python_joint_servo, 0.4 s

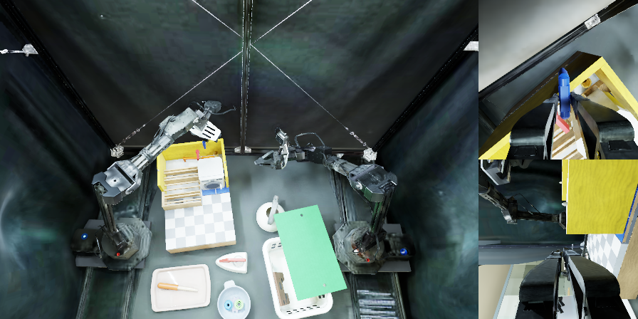R joints -59 20 23 106 75 -47, 279 -55 219, -17 99 1, 2 2 -100, 0. L joints 48 18 -23 4 80 -14, 375 147 236, 23 -13 -96, -50 -87 0, 12. Camera -218 11 1244, 44 0 -90, 2 -100 0
right.servo_j([-1.037, 0.352, 0.394, 1.857, 1.301, -0.814])
right.gripper.move(0.000)
left.servo_j([0.840, 0.321, -0.410, 0.067, 1.392, -0.237])
left.gripper.move(0.012)

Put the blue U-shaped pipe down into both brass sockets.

left.servo_j([0.839, 0.360, -0.625, 0.062, 1.562, -0.222])
left.gripper.move(0.000)
